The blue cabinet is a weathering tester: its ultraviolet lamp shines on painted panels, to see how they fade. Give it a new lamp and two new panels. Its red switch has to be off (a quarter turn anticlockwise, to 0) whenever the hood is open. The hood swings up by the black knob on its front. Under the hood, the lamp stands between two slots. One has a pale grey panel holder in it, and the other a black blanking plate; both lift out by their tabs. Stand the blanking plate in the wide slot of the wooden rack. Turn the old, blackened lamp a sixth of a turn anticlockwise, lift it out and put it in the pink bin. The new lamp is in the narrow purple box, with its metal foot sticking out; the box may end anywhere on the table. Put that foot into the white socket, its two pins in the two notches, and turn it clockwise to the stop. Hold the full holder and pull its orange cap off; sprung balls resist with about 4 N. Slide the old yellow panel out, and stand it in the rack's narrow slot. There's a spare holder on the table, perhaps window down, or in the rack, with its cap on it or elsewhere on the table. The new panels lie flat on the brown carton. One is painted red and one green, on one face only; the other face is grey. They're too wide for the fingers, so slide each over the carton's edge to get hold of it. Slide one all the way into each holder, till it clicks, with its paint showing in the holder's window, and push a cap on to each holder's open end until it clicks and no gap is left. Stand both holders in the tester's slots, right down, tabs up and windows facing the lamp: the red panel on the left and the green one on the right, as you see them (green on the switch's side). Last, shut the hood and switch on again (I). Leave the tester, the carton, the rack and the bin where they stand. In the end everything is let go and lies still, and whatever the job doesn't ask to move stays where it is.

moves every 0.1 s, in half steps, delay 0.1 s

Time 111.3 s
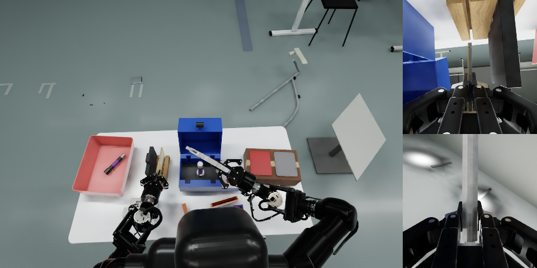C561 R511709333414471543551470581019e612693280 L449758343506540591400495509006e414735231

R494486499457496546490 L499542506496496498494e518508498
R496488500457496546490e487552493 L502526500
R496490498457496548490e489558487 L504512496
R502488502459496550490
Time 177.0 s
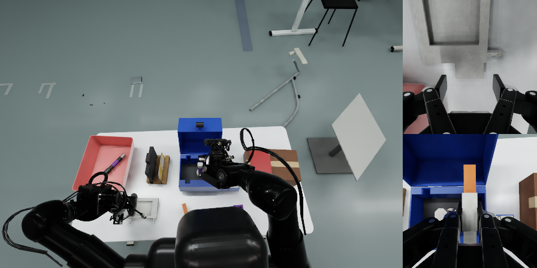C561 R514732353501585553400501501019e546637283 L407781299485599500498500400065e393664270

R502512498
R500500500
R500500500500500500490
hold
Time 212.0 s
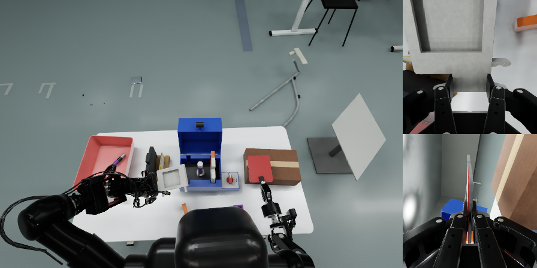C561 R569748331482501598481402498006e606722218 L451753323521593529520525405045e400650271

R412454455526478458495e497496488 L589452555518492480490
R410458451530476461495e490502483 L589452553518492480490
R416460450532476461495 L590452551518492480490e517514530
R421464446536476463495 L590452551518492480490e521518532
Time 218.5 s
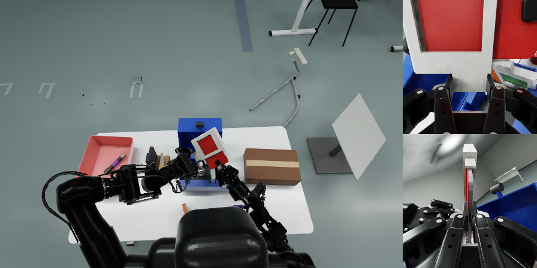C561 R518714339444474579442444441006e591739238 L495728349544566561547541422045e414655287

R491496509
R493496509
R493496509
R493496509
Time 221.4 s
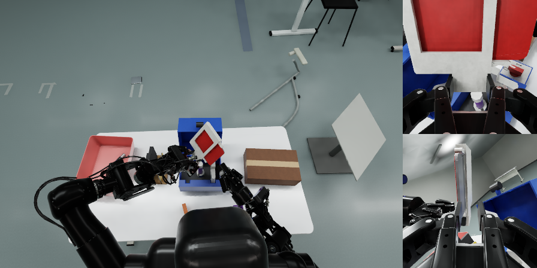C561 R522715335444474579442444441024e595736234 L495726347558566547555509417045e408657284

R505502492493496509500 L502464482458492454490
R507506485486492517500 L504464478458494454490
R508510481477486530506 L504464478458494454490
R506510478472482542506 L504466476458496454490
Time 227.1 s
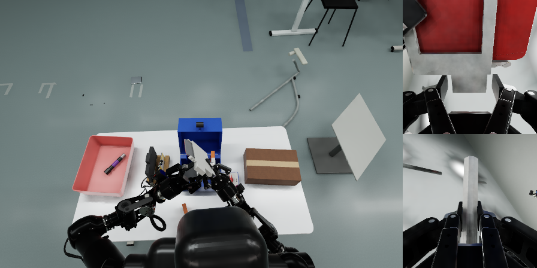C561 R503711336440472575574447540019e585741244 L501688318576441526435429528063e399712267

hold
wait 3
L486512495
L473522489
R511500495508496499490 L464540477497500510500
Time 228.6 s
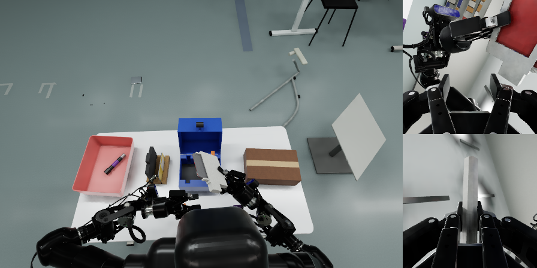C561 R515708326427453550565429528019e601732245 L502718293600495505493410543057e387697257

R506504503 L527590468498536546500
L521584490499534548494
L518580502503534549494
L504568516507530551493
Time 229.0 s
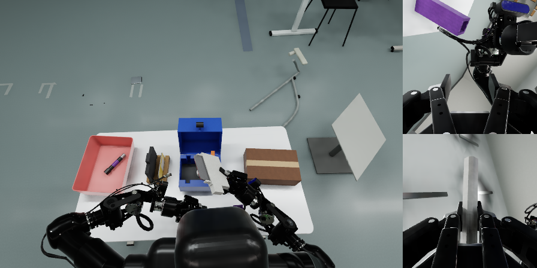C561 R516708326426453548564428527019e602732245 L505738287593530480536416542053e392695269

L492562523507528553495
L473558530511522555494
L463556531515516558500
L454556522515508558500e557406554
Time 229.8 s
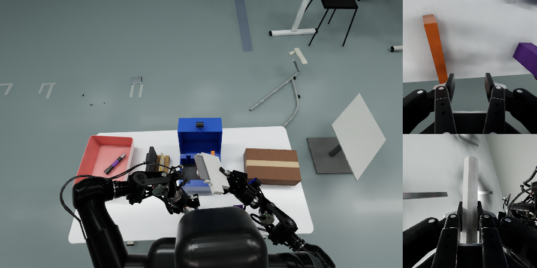C561 R516708326426453548563428527019e602731245 L489765294536590474592471526044e417672293

L461560486507494555500
L479552486503500532500
L493544489501502514500e563502510
L497526494e536498503
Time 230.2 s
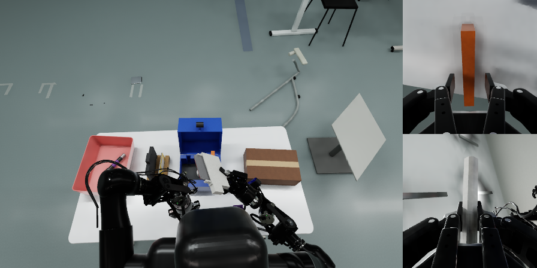C561 R516708326426453548563428527019e602731245 L483777291509597478596498529044e436666298

L496508502
hold
hold
hold
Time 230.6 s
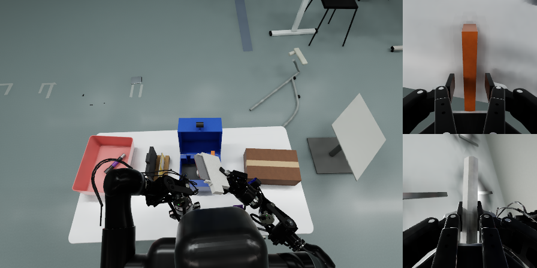C561 R516708326426453548563428527019e602731245 L483779290507597478596500529044e440666299

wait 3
L500510498
L500520496
L503530492
L503534492e534508503
L501532492e536504501
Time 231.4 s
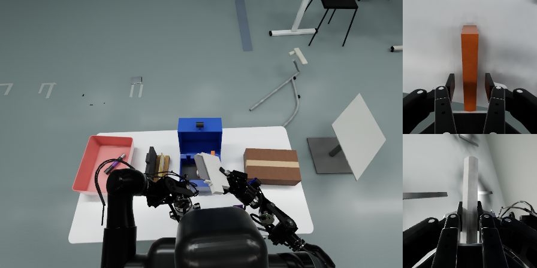C561 R516708326426453548563428527019e602731245 L483783290507597478596500529044e442669299

L498526496
L502514496
L500506496
L500502500500500500460
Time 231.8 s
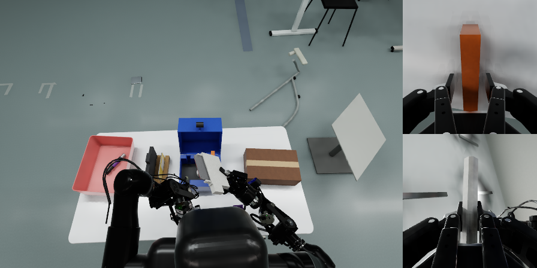C561 R516708326426453548563428527019e602731245 L483787289507597478596500529044e446670299

L500500500500500500460
L500500500500500498469
L500500498500500498482
L500500498498498500482
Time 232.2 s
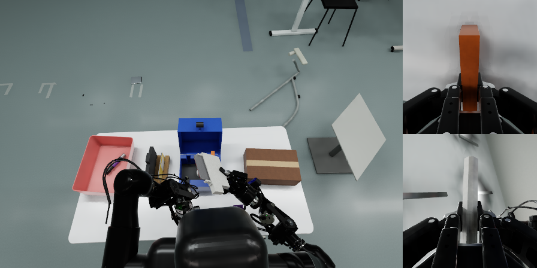C561 R516708326426453548563428527019e602731245 L483787289507597478596499529019e446670299

L500500500498498500482
hold
hold
hold
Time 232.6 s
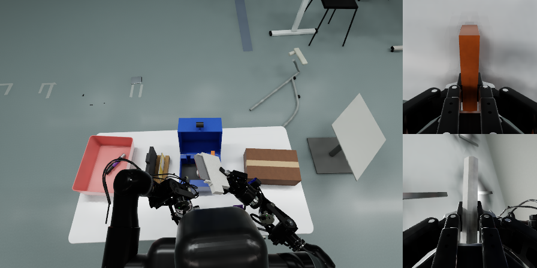C561 R516708326426453548563428527019e602731245 L483787289507597477596499529019e446669299

hold
L500484498
L500466498
R499506492503498492490 L502440502
R500512482505498486490 L502426504
R503524468510494479490 L505412515506500482490e465414469
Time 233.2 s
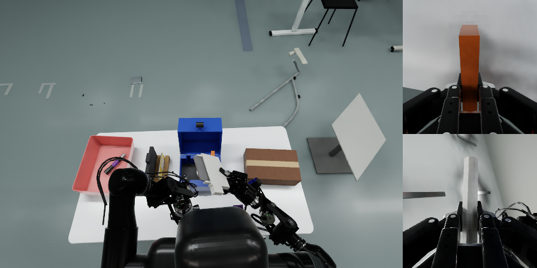C561 R516709325424455547561425527019e604730245 L483779288507597477596500530019e443663298

R508536461513490473490 L506402523509498467490e434410456
R515534471510488479490 L497396530509496465490
R520528484507490489490 L501394530509494465490
R513516495505496494490 L503394530509494465490
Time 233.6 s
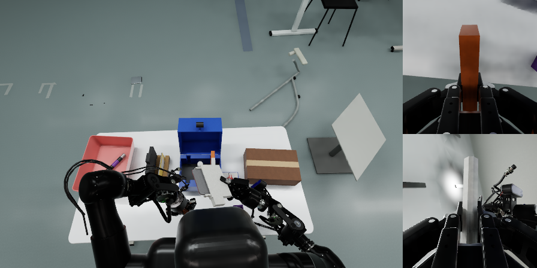C561 R518715319415464538547415524019e608726243 L484760292528594481593478530019e430649289

R504504500 L505392531509494465490
L503392530509494465490
L504392526509494465490e431480427
Re505494509 L502392522511494465490e437488426
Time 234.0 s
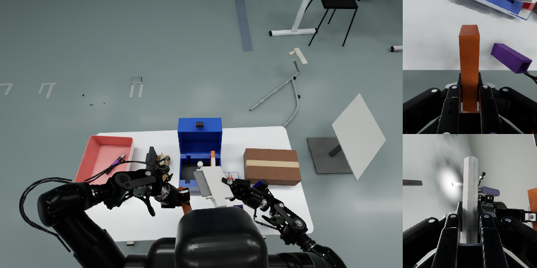C561 R519716318414464537546414524019e609725244 L486738297552584487583454531019e412643276

Re505494509 L502390520513494465490
R498502498 L500390516512494463490
L497390514511494465490
L493390511511494465490
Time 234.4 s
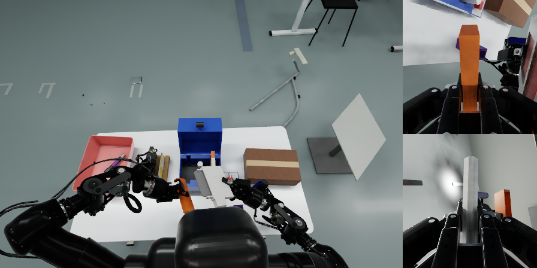C561 R519716319414464537546414524019e610725244 L486716301572569495567432529019e400643262

L491390509511496465490
L503414510509498469490
L517436512507498473490
L527478509503500486490
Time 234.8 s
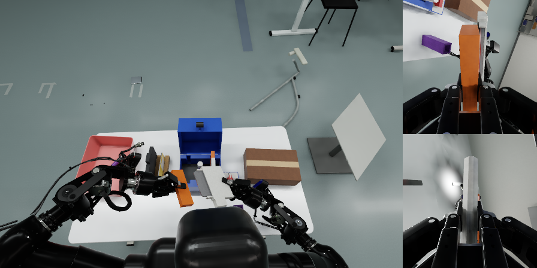C561 R519716318414464537546414524019e610725244 L487697303586551500549417526019e393648253

L531508509
L522514502
L508506497
hold
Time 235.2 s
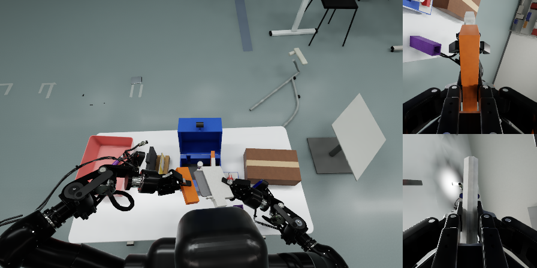C561 R519716318414464537546414524019e610725244 L491696304588547501546415525019e394647256

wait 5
L504504502
L508508505
L508510503
L508506503
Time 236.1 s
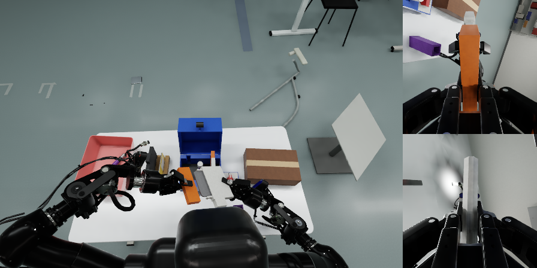C561 R519716318414464537546414524019e610725244 L492697305588547501546415525019e395647257

L508504501
L506506503
L506506503
L506506503
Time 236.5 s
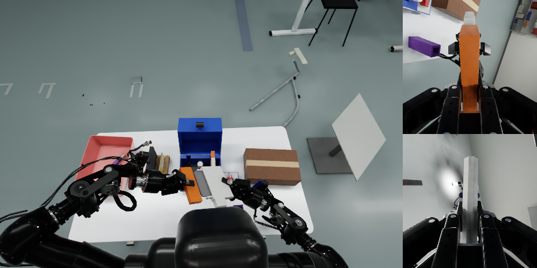C561 R519716318414464537546414524019e610725244 L494698305588547501546415525019e396646258

L506504503
L506504501
L506504501
L506506501
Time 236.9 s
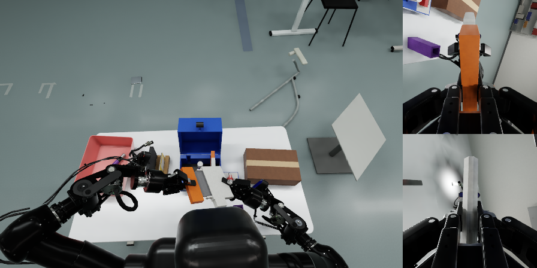C561 R519716318414464537546414524019e610725244 L495699305588547501546415525019e396646260

L506506503
L508506503
L510508503e501506512
L512508505e501506512
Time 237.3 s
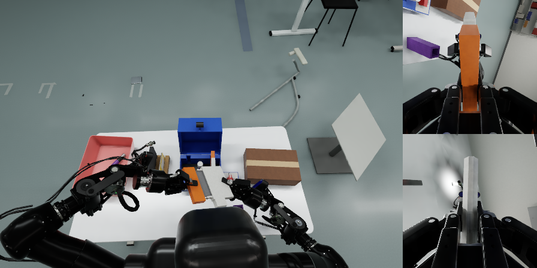C561 R519716318414464537546414524019e610725244 L497700306588547501546415525019e397646261

L506508503
L504504502
L504504502
L506504503
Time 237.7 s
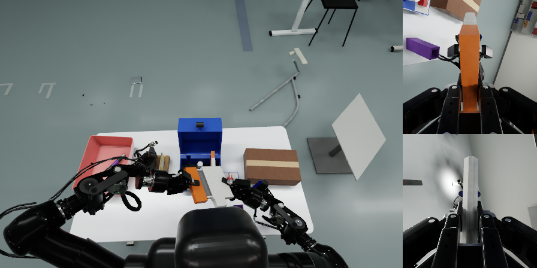C561 R519716318414464537546414524019e610725244 L498701306588547501546415525019e398646263

L506504503
L506504503
L506504503
L508506505
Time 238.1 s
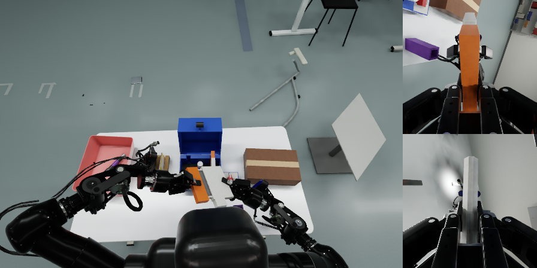C561 R519716318414464537546414524019e610725244 L499702306588547501546415525019e399646264

L510508505
L512508503
L512508503
L508506503
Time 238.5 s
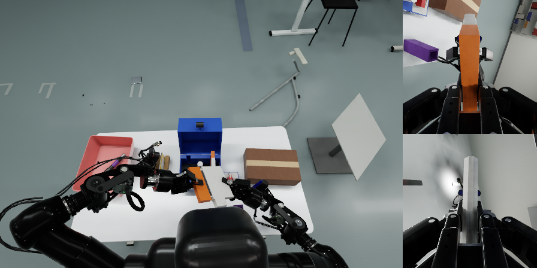C561 R519716318414464537546414524019e610725244 L501703307588547501546415525019e400646266

L506506503
L506504503
L506504503
L506504503
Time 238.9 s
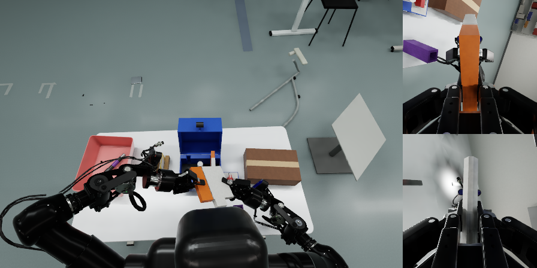C561 R519716318414464537546414524019e610725244 L503704308588547501546415525019e401646268

L506504503
L506504503
L504502500
R496498496 L500500500
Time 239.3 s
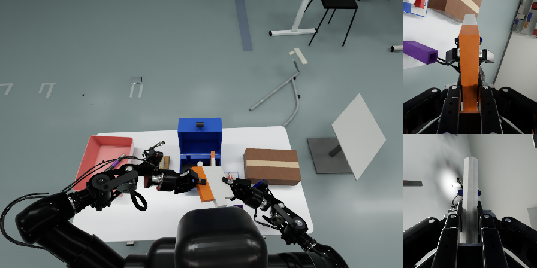C561 R520717319414465537545414524019e610725244 L504705308588547501546415525019e402646269

R496496496
R496496496
R496498496
R496498496 L500500500500500500520
R496498496 L500500500500500500520
R498498496 L500500500500500500516
R500498498
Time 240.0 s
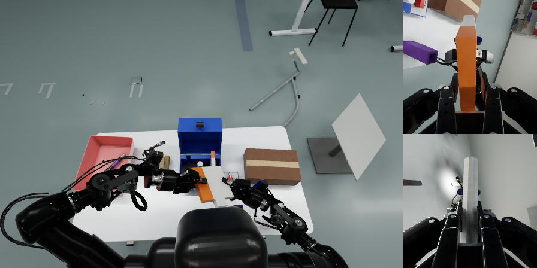C561 R519717319414465537545414524019e610725244 L504705308588547501546415525035e402646269

R500498500
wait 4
L484492498
L468482497
R511508513498506500490 L452472501510504503500
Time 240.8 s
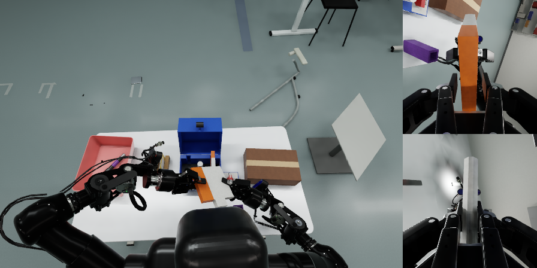C561 R519716318414465537545414524019e610725244 L502704307588548500546415525037e401646267

R524516526494514497490 L445468503521508508500
R534516563488528495490 L463474509537514516500
R534512592486536495490 L481482510548522519500
R530494603488540501490 L497486508552526521500
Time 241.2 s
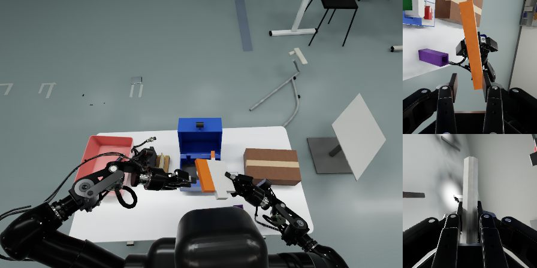C561 R524719328420469551547415522019e610725244 L493700308583555502555417504037e397646261

R526480607489540505490 L503490510552526521500
R524474603489538505490 L511492509550528523500
R527472601489538505490 L513496509550528523500
R521476574493528505490 L515496509550530523500e510500517
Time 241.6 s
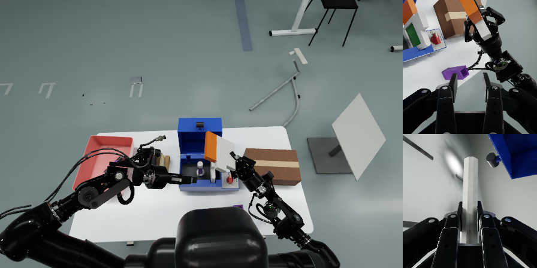C561 R531717350439474575554417516019e605729248 L493699311574566510565434462037e398645261

R515482552496518504490e487506529 L517496510548530525500
R510494525498510502490e498498518 L517498512546532524500
R501496506 L517498512546532524500
L517498514544532524500
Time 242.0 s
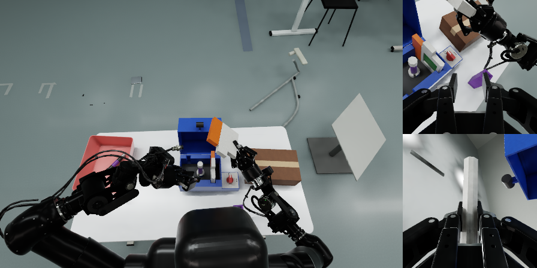C561 R534714358449475582558419511019e602731253 L496699314565574520561466429037e401644264

L517496512544532526500
L517496514544532526505
L517494514546534526505
L517494516544534526500
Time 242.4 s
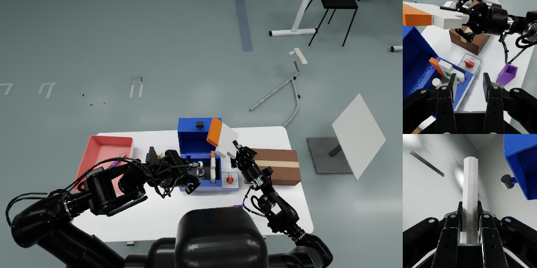C561 R534714358449475582558419511019e602730253 L499698318556577532545504411040e405642268

L517494514544532526500
L517492516544532526500
L517492512544534526500
L517492514544532526500
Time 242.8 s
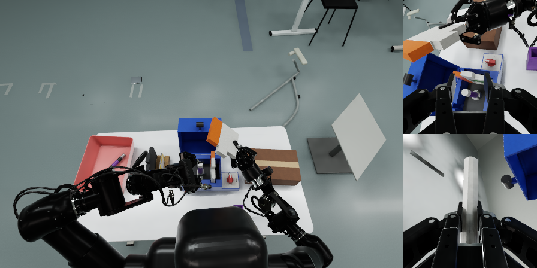C561 R534714359449475582558419511019e602730253 L502696323550574544518541411042e409640270

L517494514544532528500e526476496
L517496516544532528500e527476494
L515494515545532530500
L517496516543532530500
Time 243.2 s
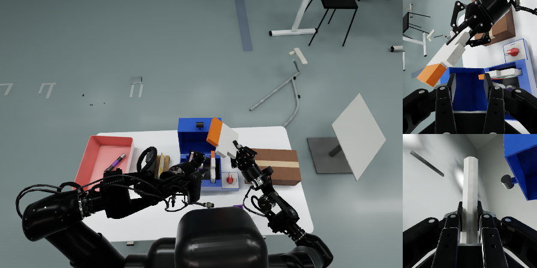C561 R534714358449475582558419511019e602730253 L505693327548567557486569429042e414636270

L519498516544532528500
L518502518544532528500
L520506520543532530500
L527514529540528528500
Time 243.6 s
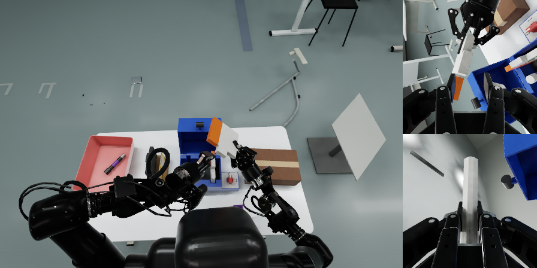C561 R534714358449475582558419511019e602730253 L510692331550557566456582462042e419633271

L531520535536526525500
L529524535521516516500
L523528530506504505500e553490511
L514516517e538488500
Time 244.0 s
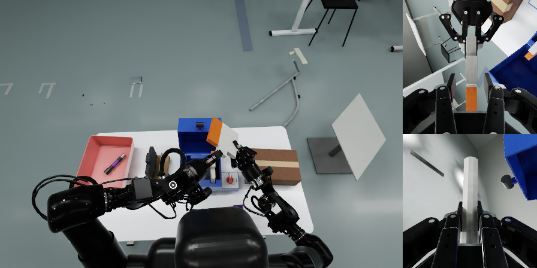C561 R534714358449475582558419511019e602730253 L516694337552550569441580487042e427632274

L501504508
L500498504
L498498504
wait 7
L505504507
L511508513
